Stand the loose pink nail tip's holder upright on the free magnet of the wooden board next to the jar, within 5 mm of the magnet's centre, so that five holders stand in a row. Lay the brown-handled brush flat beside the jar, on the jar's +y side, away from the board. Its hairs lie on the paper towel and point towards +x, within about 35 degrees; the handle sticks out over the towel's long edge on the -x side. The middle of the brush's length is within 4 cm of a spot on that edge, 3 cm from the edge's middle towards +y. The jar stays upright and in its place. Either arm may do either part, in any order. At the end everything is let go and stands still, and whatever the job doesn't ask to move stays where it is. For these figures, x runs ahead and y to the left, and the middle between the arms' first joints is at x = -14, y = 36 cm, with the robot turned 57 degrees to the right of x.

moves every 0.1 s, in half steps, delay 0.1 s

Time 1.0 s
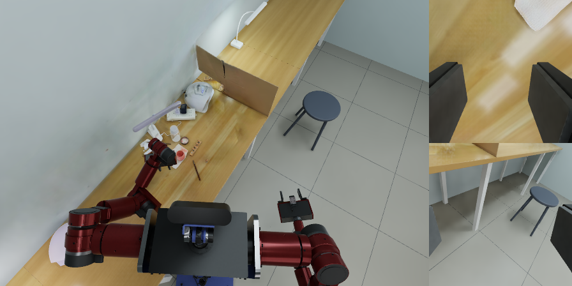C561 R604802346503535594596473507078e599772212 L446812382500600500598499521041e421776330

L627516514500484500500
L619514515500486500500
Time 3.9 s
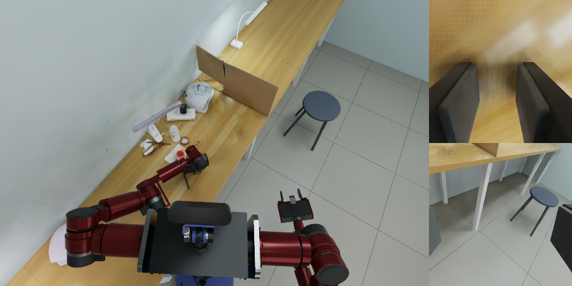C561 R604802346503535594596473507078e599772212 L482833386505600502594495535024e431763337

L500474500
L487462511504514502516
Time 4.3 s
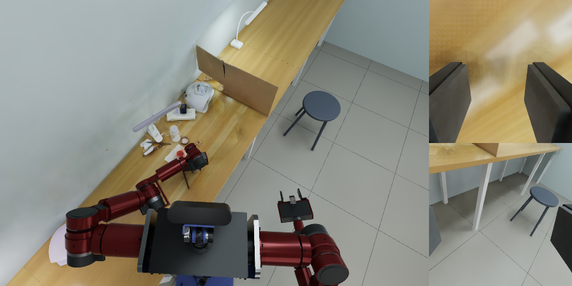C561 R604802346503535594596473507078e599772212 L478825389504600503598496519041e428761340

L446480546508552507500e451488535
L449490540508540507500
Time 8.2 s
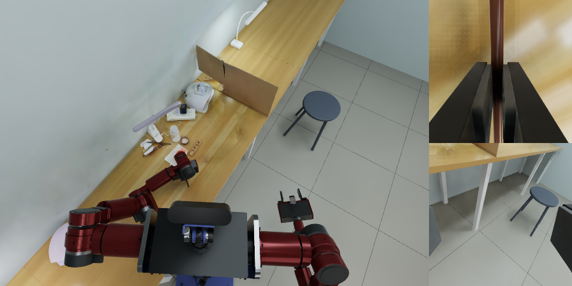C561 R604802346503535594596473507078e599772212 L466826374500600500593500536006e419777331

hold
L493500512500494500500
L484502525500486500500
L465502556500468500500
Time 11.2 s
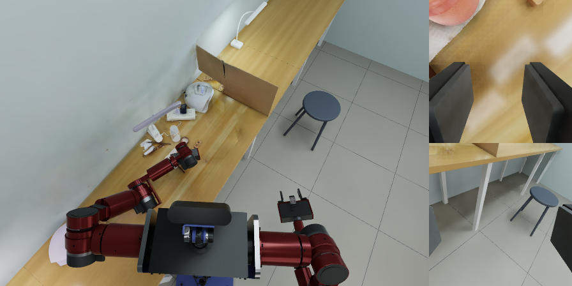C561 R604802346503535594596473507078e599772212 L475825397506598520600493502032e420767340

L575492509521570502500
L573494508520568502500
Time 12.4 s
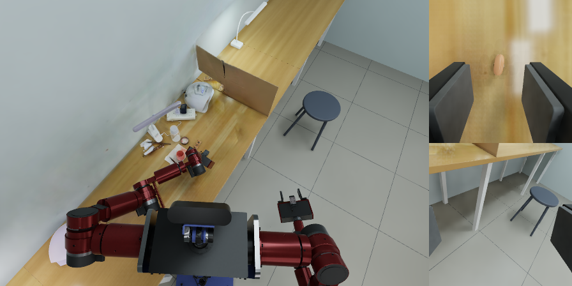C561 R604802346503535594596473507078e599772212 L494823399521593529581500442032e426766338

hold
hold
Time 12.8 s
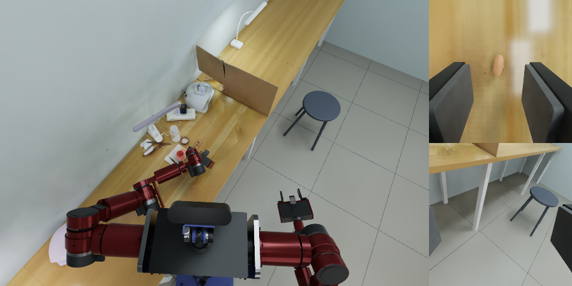C561 R604802346503535594596473507078e599772212 L494823399521593529582500442032e426766338

hold
L502512501500500500491
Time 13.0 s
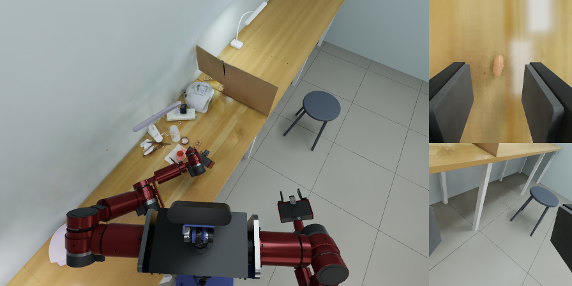C561 R604802346503535594596473507078e599772212 L494824399521593529582500442029e426766338

L503522504500500500491
L503528506
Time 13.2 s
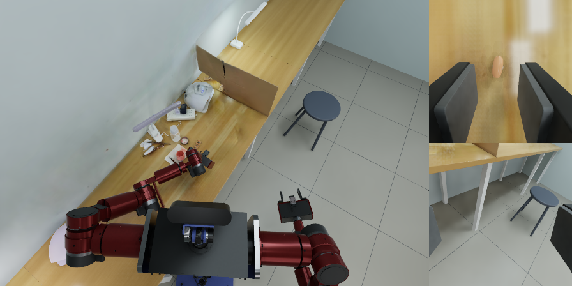C561 R604802346503535594596473507078e599772212 L495826400521593529582500442024e426765338

L505530507
L503520506
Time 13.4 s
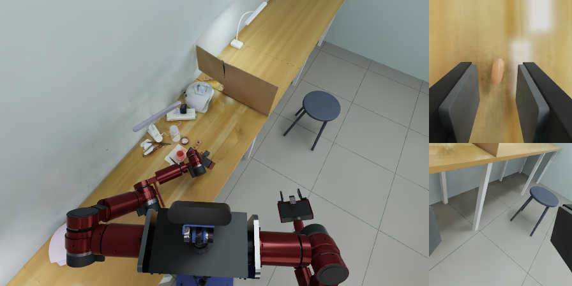C561 R604802346503535594596473507078e599772212 L495829401521593529582499442024e427765338

L501510503
L502504501
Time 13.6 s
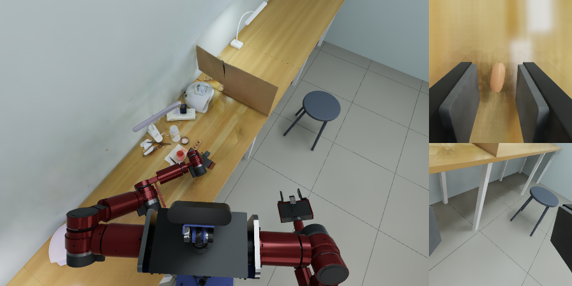C561 R604802346503535594596473507078e599772212 L495830401521593529582500442024e428765338

hold
hold
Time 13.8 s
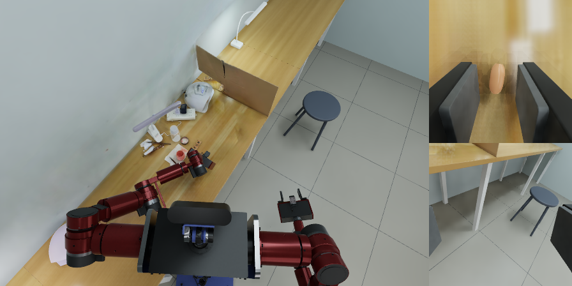C561 R604802346503535594596473507078e599772212 L496830401521593529581500442024e428765338

hold
hold
L500500500500500500482
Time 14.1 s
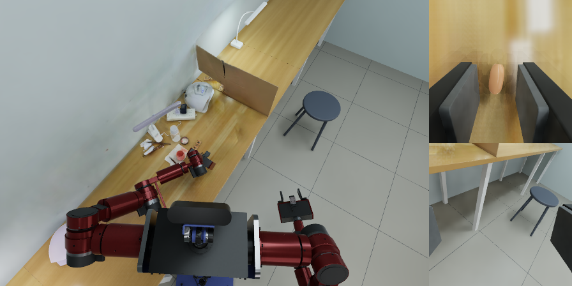C561 R604802346503535594596473507078e599772212 L496830401521593529581500442024e428765338

L500500500500500500482
hold
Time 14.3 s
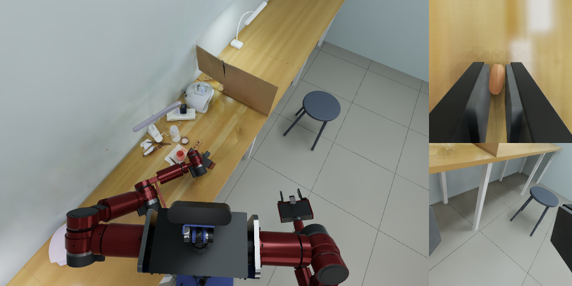C561 R604802346503535594596473507078e599772212 L496830401521593529581500442007e428765338

hold
hold
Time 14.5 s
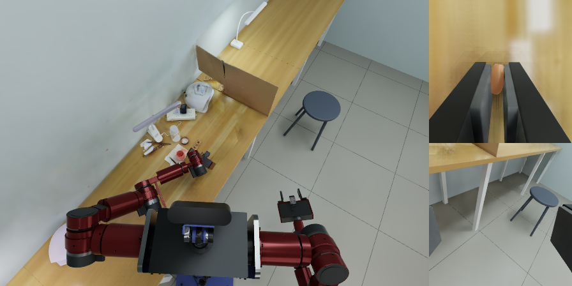C561 R604802346503535594596473507078e599772212 L496830401521593529582500442007e428764338

hold
L499486502
L497472501
L475470509502498501500
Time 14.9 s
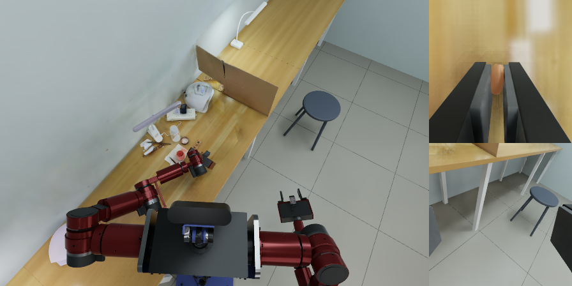C561 R604802346503535594596473507078e599772212 L494826401521593529582500442007e427765338

L452474517500494500500
L427488526500490500500
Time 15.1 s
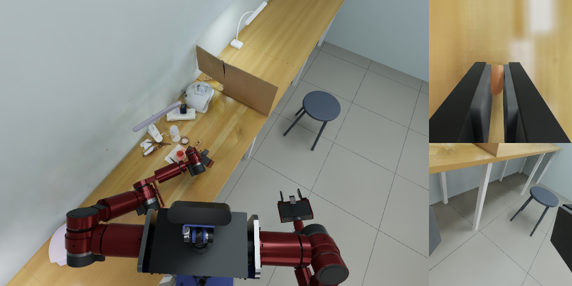C561 R604802346503535594596473507078e599772212 L491824402520593529583500444007e424766339

L409494533500488500500
L424500527499490502500e461522497
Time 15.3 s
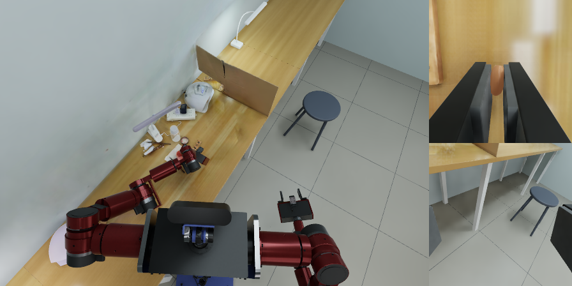C561 R604802346503535594596473507078e599772212 L481823406519593530585500447007e419768340

L444500520500492500500e475516496
L471502507
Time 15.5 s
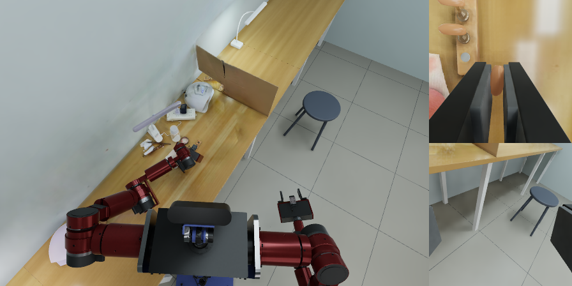C561 R604802346503535594596473507078e599772212 L475823408518593531587500450007e415770340

L481502506
L492502502
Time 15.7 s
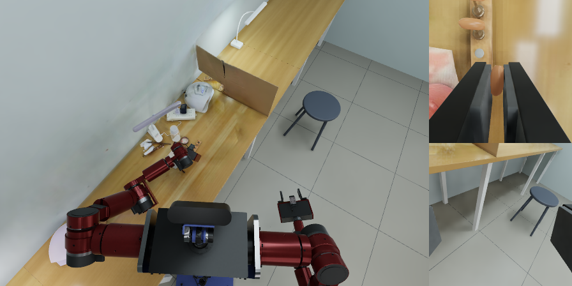C561 R604802346503535594596473507078e599772212 L473823409518593531587500450007e414770339

hold
hold
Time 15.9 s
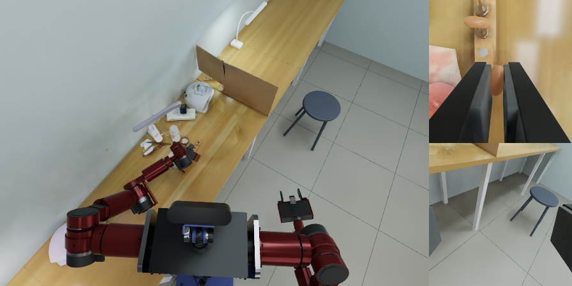C561 R604802346503535594596473507078e599772212 L473823409518593531587500450007e414770339

hold
L499502515
L499506531
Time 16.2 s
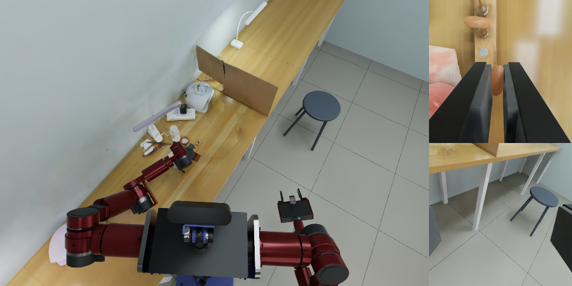C561 R604802346503535594596473507078e599772212 L473824411518593531587500450007e414769341

L499510531
L498514524
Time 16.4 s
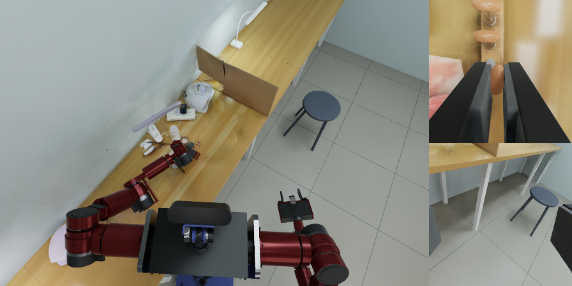C561 R604802346503535594596473507078e599772212 L473825413518593531587500450007e415767341

L499514511
L499510502
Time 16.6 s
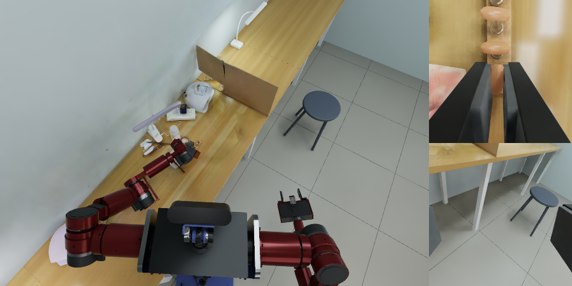C561 R604802346503535594596473507078e599772212 L473827415518593531587500450007e415766342

L500506500
hold
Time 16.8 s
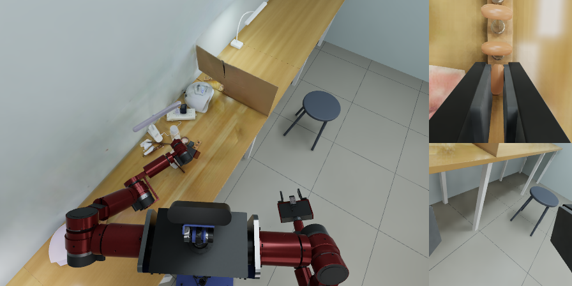C561 R604802346503535594596473507078e599772212 L473827415518593531587500450007e416766342

hold
hold
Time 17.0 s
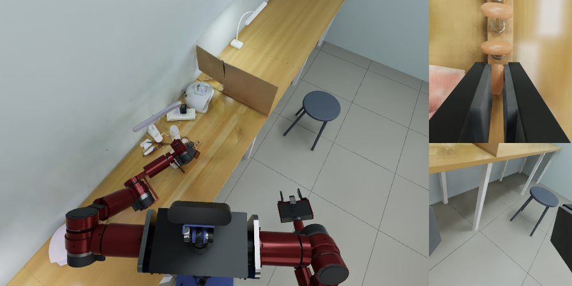C561 R604802346503535594596473507078e599772212 L473827415518593531587500450007e416766342

L500500500500500500508
L500500500500500500508
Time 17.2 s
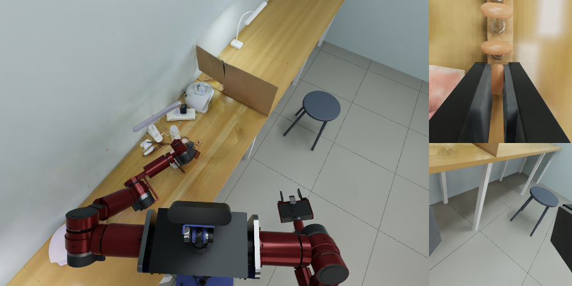C561 R604802346503535594596473507078e599772212 L473827415518593531587500450011e416766342

hold
hold
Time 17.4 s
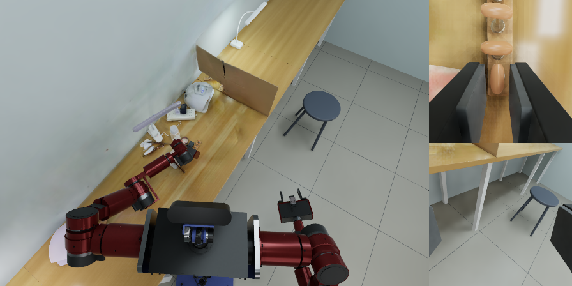C561 R604802346503535594596473507078e599772212 L473827415518593531587500450015e416766342

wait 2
L499486497
L499472497
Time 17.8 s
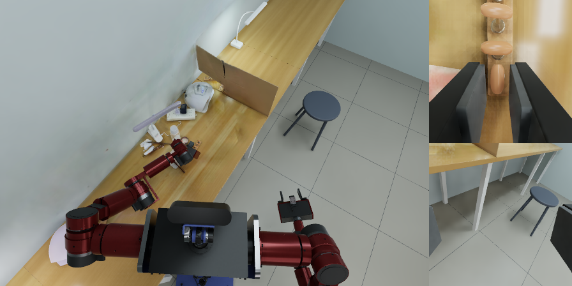C561 R604802346503535594596473507078e599772212 L473825414518593531587500450015e415766342

L497446485500498500525
L493424471502498501525
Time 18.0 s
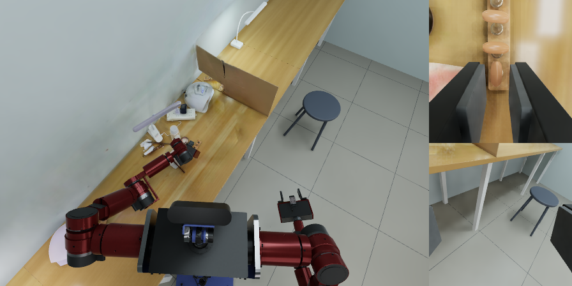C561 R604802346503535594596473507078e599772212 L472821413517594531587500451030e415766342

L496432470503500499510
L496450470
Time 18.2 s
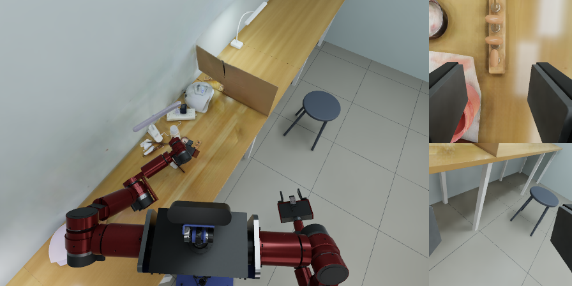C561 R604802346503535594596473507078e599772212 L471812409517593531587500451040e414767342

L498472483
L499486493
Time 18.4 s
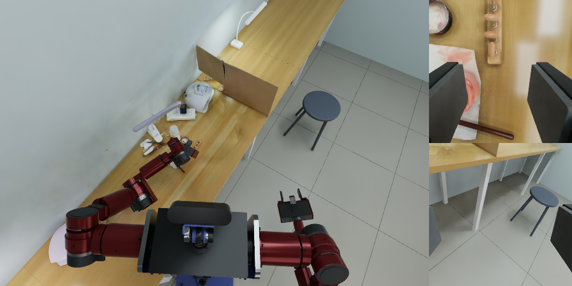C561 R604802346503535594596473507078e599772212 L471809407518593532587500451040e413768342

L499494497
hold
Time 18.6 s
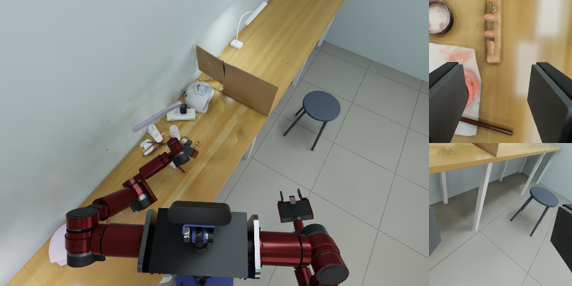C561 R604802346503535594596473507078e599772212 L471809407517593532587500451040e413768342

hold
hold
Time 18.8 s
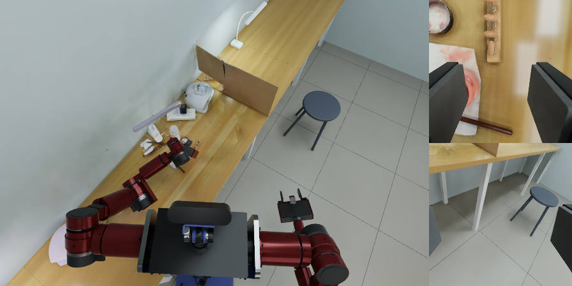C561 R604802346503535594596473507078e599772212 L471809407517593532587500451040e413768342

hold
hold
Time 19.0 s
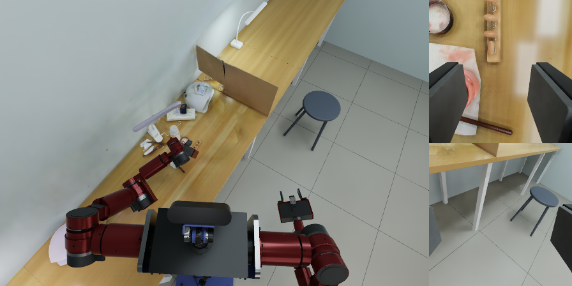C561 R604802346503535594596473507078e599772212 L471809407518593532587500451040e413768342

hold
hold
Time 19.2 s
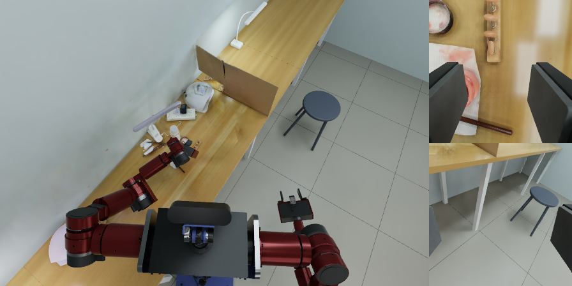C561 R604802346503535594596473507078e599772212 L471809407517593532587500451040e413768342

hold
hold
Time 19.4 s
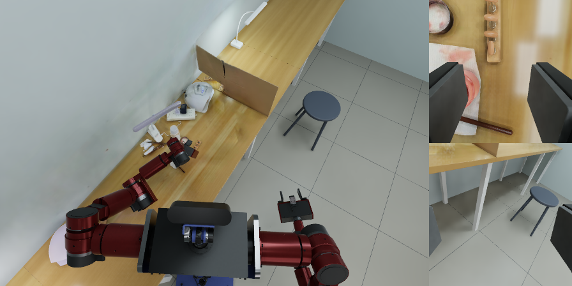C561 R604802346503535594596473507078e599772212 L471809407517593532587500451040e413768342

hold
hold
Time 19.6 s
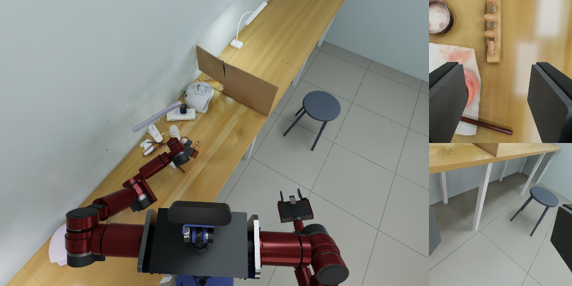C561 R604802346503535594596473507078e599772212 L471809407517593532587500451040e413768342

hold
hold
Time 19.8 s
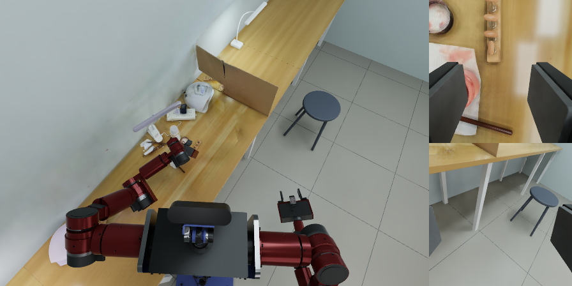C561 R604802346503535594596473507078e599772212 L471809407517593532587500451040e413768342

done
